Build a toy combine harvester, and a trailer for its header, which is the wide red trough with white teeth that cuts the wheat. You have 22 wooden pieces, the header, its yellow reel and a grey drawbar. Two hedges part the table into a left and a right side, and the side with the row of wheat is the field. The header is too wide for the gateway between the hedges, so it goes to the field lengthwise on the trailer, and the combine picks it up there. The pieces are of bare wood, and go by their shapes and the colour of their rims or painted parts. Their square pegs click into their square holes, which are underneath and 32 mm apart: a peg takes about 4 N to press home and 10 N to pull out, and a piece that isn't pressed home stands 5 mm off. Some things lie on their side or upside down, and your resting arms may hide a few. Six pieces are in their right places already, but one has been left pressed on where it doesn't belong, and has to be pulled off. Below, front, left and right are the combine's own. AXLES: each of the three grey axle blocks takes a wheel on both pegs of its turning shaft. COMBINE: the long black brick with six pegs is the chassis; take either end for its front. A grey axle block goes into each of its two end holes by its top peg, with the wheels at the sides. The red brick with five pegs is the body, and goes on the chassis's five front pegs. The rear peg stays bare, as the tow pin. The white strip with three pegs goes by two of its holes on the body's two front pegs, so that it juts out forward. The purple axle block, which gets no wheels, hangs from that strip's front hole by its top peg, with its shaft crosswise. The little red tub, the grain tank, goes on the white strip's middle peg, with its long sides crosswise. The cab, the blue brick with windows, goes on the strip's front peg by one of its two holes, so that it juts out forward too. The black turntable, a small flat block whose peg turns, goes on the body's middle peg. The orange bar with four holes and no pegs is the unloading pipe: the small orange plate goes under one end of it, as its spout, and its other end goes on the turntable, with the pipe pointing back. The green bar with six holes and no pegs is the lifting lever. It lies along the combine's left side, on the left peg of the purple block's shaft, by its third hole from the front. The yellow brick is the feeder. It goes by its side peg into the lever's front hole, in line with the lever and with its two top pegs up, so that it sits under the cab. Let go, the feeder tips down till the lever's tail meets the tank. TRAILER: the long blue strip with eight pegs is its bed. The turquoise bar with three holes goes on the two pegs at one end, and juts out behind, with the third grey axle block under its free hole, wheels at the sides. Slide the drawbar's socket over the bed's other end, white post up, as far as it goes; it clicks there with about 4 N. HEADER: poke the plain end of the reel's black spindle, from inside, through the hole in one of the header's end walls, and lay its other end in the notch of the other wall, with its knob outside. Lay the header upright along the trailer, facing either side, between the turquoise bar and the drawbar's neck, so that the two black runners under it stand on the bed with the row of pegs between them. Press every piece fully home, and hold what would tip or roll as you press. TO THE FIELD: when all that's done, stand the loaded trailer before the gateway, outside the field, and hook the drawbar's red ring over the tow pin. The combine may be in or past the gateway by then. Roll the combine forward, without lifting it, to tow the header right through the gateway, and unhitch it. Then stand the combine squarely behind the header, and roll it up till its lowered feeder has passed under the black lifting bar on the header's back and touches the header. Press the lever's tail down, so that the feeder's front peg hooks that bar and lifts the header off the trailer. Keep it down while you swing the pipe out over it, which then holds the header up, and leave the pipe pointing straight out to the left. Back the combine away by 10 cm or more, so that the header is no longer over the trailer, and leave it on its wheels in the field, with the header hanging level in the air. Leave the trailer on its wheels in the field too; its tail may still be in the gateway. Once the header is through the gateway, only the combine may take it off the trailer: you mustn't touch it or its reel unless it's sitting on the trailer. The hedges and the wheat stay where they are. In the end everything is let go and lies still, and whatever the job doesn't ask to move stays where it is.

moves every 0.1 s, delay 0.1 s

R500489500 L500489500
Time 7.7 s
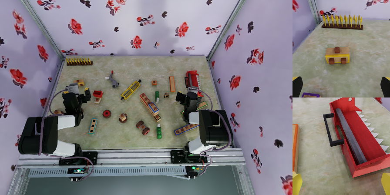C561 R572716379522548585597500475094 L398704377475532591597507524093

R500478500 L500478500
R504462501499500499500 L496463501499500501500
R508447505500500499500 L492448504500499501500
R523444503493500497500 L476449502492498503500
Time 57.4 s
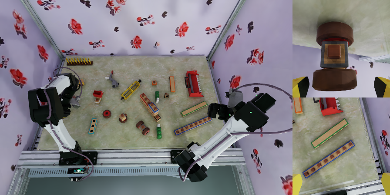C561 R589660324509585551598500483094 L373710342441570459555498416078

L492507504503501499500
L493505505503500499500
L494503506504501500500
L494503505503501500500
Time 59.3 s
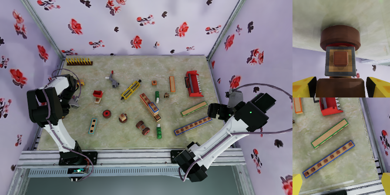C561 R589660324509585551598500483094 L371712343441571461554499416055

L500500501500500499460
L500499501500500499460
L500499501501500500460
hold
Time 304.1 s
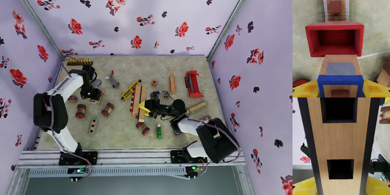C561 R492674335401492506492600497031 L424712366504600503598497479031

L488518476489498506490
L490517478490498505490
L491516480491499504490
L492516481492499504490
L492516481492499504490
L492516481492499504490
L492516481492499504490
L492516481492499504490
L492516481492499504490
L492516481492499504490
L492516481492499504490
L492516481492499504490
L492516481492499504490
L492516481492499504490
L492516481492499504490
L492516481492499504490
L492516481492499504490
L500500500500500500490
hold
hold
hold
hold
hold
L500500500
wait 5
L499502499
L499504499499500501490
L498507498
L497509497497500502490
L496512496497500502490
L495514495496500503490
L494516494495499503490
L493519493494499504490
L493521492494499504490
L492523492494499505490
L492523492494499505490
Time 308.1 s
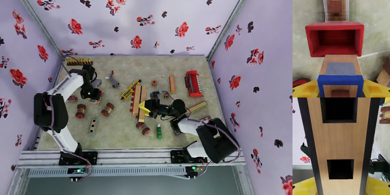C561 R492674335401492506492600497031 L424712366504600502598497479031

L492522492494499505490
L492522491494499505490
L492522491494499505490
L492522491494499505490
L492522491494499505490
L492522491494499505490
L492522491494499505490
L492522491494499505490
L492522491494499505490
L492522491494499505490
L492522491494499505490
L492522491494499505490
L500500500500500500490
hold
hold
hold
hold
L500500500
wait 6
L496508498498500502490
L493514497497500504490
L491518496496499505490
L490522495495499506490
L488525494495499507490
L487528493494499508490
L486529492493499508490
L486529492493499508490
L486527492494499508490
L489523492494499506490
L492519491494499504490
L492520491494499504490
L492522491494499504490
L492522491494499504490
L492522491494499504490
L492522491494499504490
L492522491494499504490
L492522491494499504490
L492523491493499504490
L492522491493499504490
L492522491494499504490
L492522491494499504490
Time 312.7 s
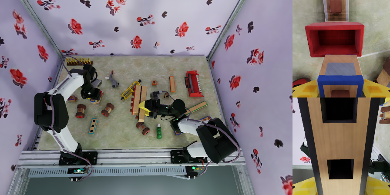C561 R492674335401492506492600497031 L424712366503600501598497479031

L492522491494499504490
L492522491494499504490
L500500500500500500490
hold
hold
hold
hold
L500500500
hold
hold
hold
hold
hold
hold
L500502499
L499504499499500501490
L498506498
L497509497498500501490
L496511496497500502490
L495514495496499502490
L494516494496499503490
L493519493495499503490
L493521493495499503490
L492522492494499504490
L492522492494499504490
L492522491494499504490
L492522491494499504490
L492522491494499504490
L492522491494499504490
L492522491494499504490
L492522491494499504490
L492522491494499504490
L492522491494499504490
L492522491494499504490
L492522491494499504490
L492522491494499504490
L492522491494499504490
L500500500500500500490
hold
hold
hold
hold
L500500500
hold
hold
hold
hold
hold
hold
L496508498499500502490
L494514497497499503490
L492518496497499504490
L490522496496499505490
L489525495495499506490
L488528493494499506490
L487529493494499507490
L487529493494499507490
L487528493494499506490
L490524492494499505490
L492520491494499504490
L492521491494499504490
L492522491494499504490
L492522491494499504490
L492522491494499504490
L492522491494499504490
L492522491494499504490
L492522491494499504490
L492522491494499504490
L492522491494499504490
L492522491494499504490
L492522491494499504490
L492522491494499504490
L492522491494499504490
L500500500500500500490
hold
hold
hold
hold
L500500500
hold
hold
hold
hold
hold
hold
L499502499
L499504499499500501490
L498507498
L497509497498500501490
L496511496497500502490
L495514495496499502490
L494516494496499503490
L493519493495499503490
L493521493494499503490
L492522492494499504490
L492522492494499504490
L492522492494499504490
L492522492494499504490
L492522492494499504490
L492522492494499504490
L492522492494499504490
L492522492494499504490
L492522492494499504490
L492522492494499504490
L492522492494499504490
L492522491494499504490
L492522491494499504490
L492522491494499504490
L500500500500500500490
hold
hold
hold
hold
L500500500
hold
hold
hold
hold
hold
hold
L497508499498500502490
L494514497497499503490
L492518496496499504490
L491522496496499505490
L489525495495499505490
L488527493494499506490
L487529493494499506490
L487529493494499506490
L487528493494499506490
L490524492494499505490
L493520491494499503490
L492521491494499504490
L492522491494499504490
L492522491494499504490
L492522491494499504490
L492522491494499504490
L492522491494499504490
L492522491494499504490
L492522491494499504490
L492522491494499504490
L492522491494499504490
L492522491494499504490
L492522491494499504490
L492522491494499504490
L500500500500500500490
hold
hold
hold
hold
L500500500
hold
hold
hold
hold
hold
hold
L499502499
L499504499499500501490
L498506498
L497509497498500501490
L496511496497500502490
L495514495496500502490
L494516494496499503490
L493518493495499503490
L493520493494499503490
L492522492494499503490
L492522492494499503490
L492522492494499503490
L492522492494499503490
L492522492494499504490
L492522491494499504490
L492522491494499504490
L492522491494499503490
L492522491494499503490
L492522491494499504490
L492522491493499504490
L492522491493499503490
L492522491494499503490
L492522492494499503490
L500500500500500500490
hold
hold
hold
hold
L500500500
hold
hold
hold
hold
hold
hold
L497508498499500502490
L494514497497500503490
L492518496496499504490
L490521495496499505490
L489524495495499505490
L488527493494499506490
L487529492494499506490
L487528492494499506490
L487528492494499506490
L490525492494499505490
L492522491493499503490
L492522491494499503490
L492522491494499504490
L492522491494499504490
L492522491493499504490
L492522491494499504490
L492522491494499503490
L492522492494499503490
L492522491494499504490
L492522491494499504490
L492522491494499504490
L492522491494499503490
L492522491494499503490
L492522491494499504490
L500500500500500500490
hold
hold
hold
hold
L500500500
hold
hold
hold
hold
hold
hold
L499503499499500500490
L498505498
L497508497498500501490
L496511496497500502490
L496511496497500502490
L495514495496500502490
L494516494495500502490
L494517494495500503490
L493520493494500503490
L492522492494499503490
L492522492494499503490
L492522492494500503490
L492522492494500503490
L492522492494499503490
L492522492494499503490
L492522492494500503490
L492522492494499503490
L492522491494499503490
L492522491494500503490
L492522491494500503490
L492522491493499503490
L492522491493499503490
L492522491494500503490
L500500500500500500490
hold
hold
hold
hold
L500500500
hold
hold
hold
hold
hold
hold
L497507498499500502490
L494513497497500503490
L492518496497500504490
L491521496496500504490
L489524495495500505490
L488527493494500505490
L487529493494500506490
L487528493494500506490
L487528493494500506490
L490524492494500504490
L492520491494500503490
L492520491494500503490
L492522491494500503490
L492522491494500503490
L492522491494500503490
L492522491494500503490
L492522491494500503490
L492522491494500503490
L492522491494500503490
L492522491494500503490
L492522491494500503490
L492522491494500503490
L492522491494500503490
L492522491494500503490
L500500500500500500490
hold
hold
hold
hold
L500500500
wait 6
L497501500
L493501501
L494501501
L494501500
L494501500
L494501500
L494510500
L494517501
L494517501
L494523500
L493528500
L493532500
L494530501
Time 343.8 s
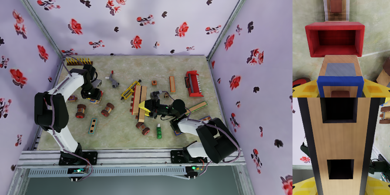C561 R492674335401492506492600497031 L424712366503600502598497479031

L494531501
L493533500497500501490
L494533500
L495533499
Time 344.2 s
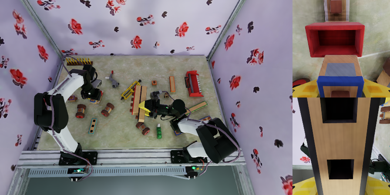C561 R492674335401492506492600497031 L424712366503600502598498479031

L496531500498500500490
L497531499
L498531499
L498532500
L499532500
L499532500
L499532500
L500533500
L498532500
L495531501
L495531501
L496531501
L496531501
L496531501
L496531501
L496531501
L496531501
L496531501
L496531501
L496531501
L496531501
L496531501
L496531501
L500500500500500500490
hold
L499505498
L500505500
L500503500
L500500499
L500498499
L500496499
L500496499
L500496499
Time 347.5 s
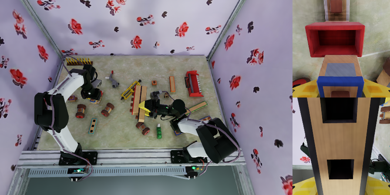C561 R492674335401492506492600497031 L424712366503600501598498480031

L500496499
L500496499
L500496499
L500496500
L501496499
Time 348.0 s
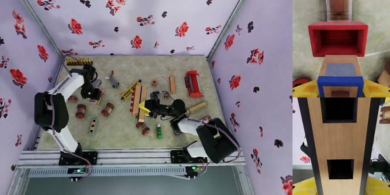C561 R492674335401492506492600497031 L423712366501600501598499480031

L502496499
L503496499
L503497499
L502496499
L502497499
L503496499
L501494496498500499490
L498489491494500501490
L496487488492500501490
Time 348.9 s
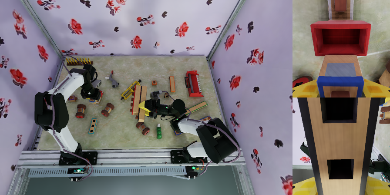C561 R492674335401492506492600497031 L423712365500600500598500480031

L498487491495500500490
L500490494
L501492497
L502492499
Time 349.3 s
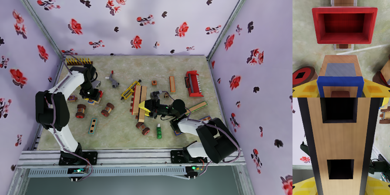C561 R492674335401492506492600497031 L422710363498600493598501480031

L502493501
L502493502502500497490
L503493502502500497490
L503493502502500497490
L502493502502500497490
L502493502502500497490
L503493502502500497490
L503493502502500497490
L502493502502500497490
L502493502502500497490
L502493500502500497490
L502493498502500497490
L501494496502500497490
L501494494502500497490
L501494494502500497490
L501494495502500497490
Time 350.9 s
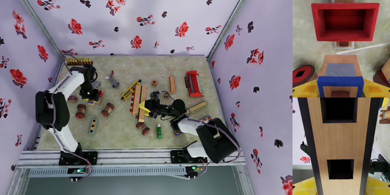C561 R492674335401492506492600497031 L421711361497600491598501480031

L501492497503500497490
L501492497503500497490
L502492497503500497490
L502492497503500497490
L502492497503500497490
L502492497503500497490
L502492497503500497490
L502491498503500497490
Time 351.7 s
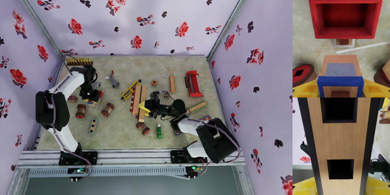C561 R492674335401492506492600497031 L421711360497600491598501480031

L502491501503500498490
L502494501502500498490
L502498501
L502498501
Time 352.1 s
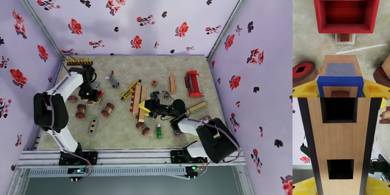C561 R492674335401492506492600497031 L421709361498600493598501481031

L502498501
L502498501
L502498500
L502498501
L503498501
L503498501
L503498500
L503498501
L503498500
L502498501
L503498501
L503498500
L503498500
L504497501502501498490
L506496501502502497490
L506496501502502497490
L505497501502502497490
L503499501501501498490
L501501500500501500490
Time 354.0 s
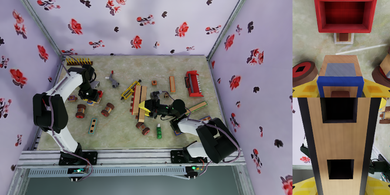C561 R492674335401492506492600497031 L421709361499600494598500481031

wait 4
L501505501
L501509501
L501512502
L501513504
L501513506
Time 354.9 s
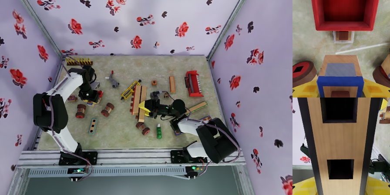C561 R492674335401492506492600497031 L421710360499600493598500481031

L501512506
L501513506
L501514505
L501515505
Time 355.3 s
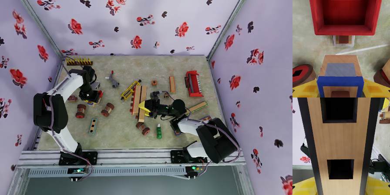C561 R492674335401492506492600497031 L421712360499600494598500481031

L501514504
L501512504
L501512503
L501511503
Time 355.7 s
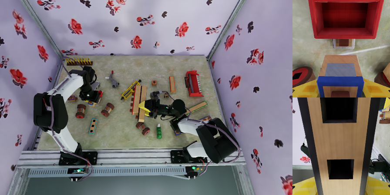C561 R492674335401492506492600497031 L421712361499600495598500481031

L501511502
L501511502
L501511502
L501511502
L501511502
L501510502
L501506501
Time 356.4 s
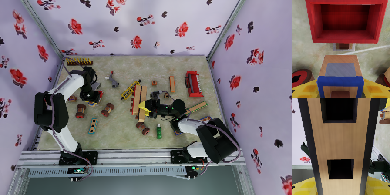C561 R492674335401492506492600497031 L421714361499600494598500481031

L500502501
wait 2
L501503502
L502505504
L503506506500500501490
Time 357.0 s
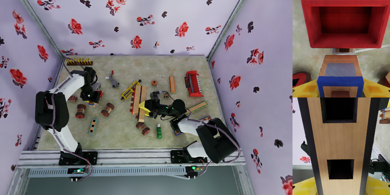C561 R492674335401492506492600497031 L421716362499600494598500481031

L503506506
L503504507
L502501507
L502500506
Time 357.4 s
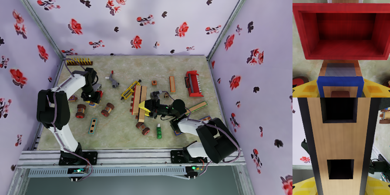C561 R492674335401492506492600497031 L421718362499600492598500481031

L502498506
L502498505
L502498505
L502498505
L502498505
L502497505
L502497504
L502497504
L502497504
L502497504
L502497505
L503496507
L504494509503500500490
L504494508
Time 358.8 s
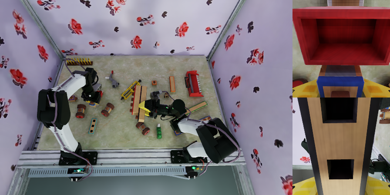C561 R492674335401492506492600497031 L421718363499600493598500481031

L503495506
L501497504
L500498501501500500490
L500498501
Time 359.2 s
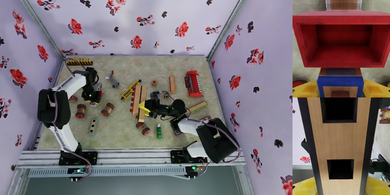C561 R492674335401492506492600497031 L422718363499600493598500480031

L500498501
L500498501
L500498501
L500498501
L500498501
L500498501
L500498501
L500498501
L500498501
L500498501
L500498501
L500498501
L501498502
L501499503
L502499505
L502499506
L502500506
L502502504
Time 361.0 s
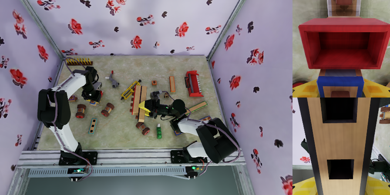C561 R492674335401492506492600497031 L422717365499600496598500480031

L501506502
L501508501
L501509500
L501509501
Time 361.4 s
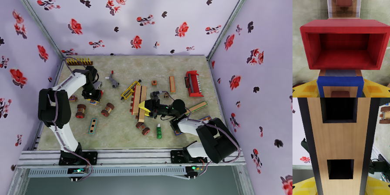C561 R492674335401492506492600497031 L422717366499600495598500480031

L501509501
L501510500498500501490
L502509500
L503509499498500500490
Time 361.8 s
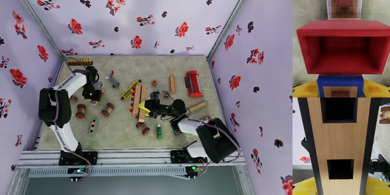C561 R492674335401492506492600497031 L422718366499600495598500480031

L504508499
L504508499
L504508499
L504508499
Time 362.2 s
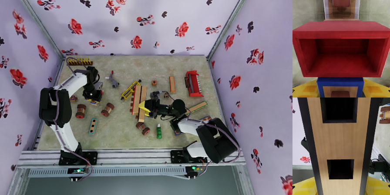C561 R492674335401492506492600497031 L423719366499600495598500480031

L504508499
L504508499
L504508499
L503508499
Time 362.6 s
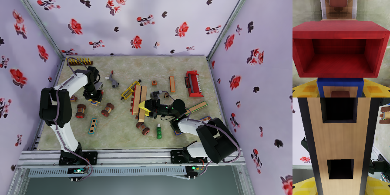C561 R492674335401492506492600497031 L423719366499600495598500480031

L500508500
L498507500
L498507500
L499507500
L500507499
L500507499
L499507499
L499507499
L499507500
L500507499
L500507499
L500507499
L500507499
L499507499
L500507499
L500503499
L500500498
L499496497500500500490
L499493497
L497494496499499501490
L496495495
L496495495
L496495495
L496495495
L496495495
L496495495
L496495496
L497495497
L498495499
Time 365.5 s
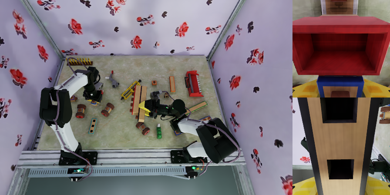C561 R492674335401492506492600497031 L423719365498600493598501480031

L499495499
L499495500
L499495500
L499495501
L500495501
L499495501
L500495501
L500496501
L499495501
L499495501
L499495500
L499495501
L499495500
L499495500
L499495500
L499495501
L499495500
L499495500
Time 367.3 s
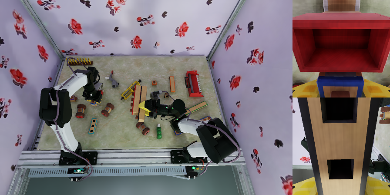C561 R492674335401492506492600497031 L423719365498600493598501480031

L499496500
L500497500
L500497500
L500497500
L500497500
L500497500
L500497500
hold
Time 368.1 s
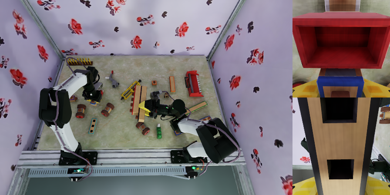C561 R492674335401492506492600497031 L422718365498600493598501480031

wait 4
L500501502
L500501503
L500501504
L500501506
L501501507
L502501509
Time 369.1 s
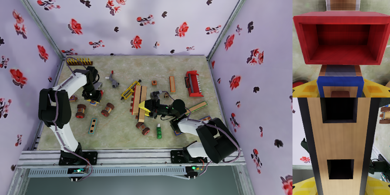C561 R492674335401492506492600497031 L422717365498600494598501480031

L501505508
L501509506
L501512505
L501514505
